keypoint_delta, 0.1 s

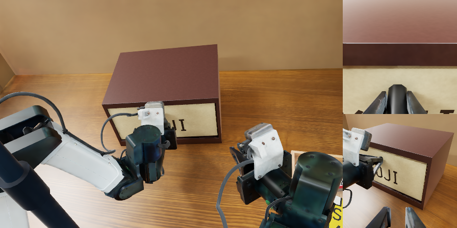R 50 476 350, -44 17 88, 89 0 45, 13. L -124 564 548, 8 13 99, 100 0 -8, 16. Camera 700, -12 71 70, 99 16 0

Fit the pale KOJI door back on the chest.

R500500500504500502496500498 L499505499488503501519503499
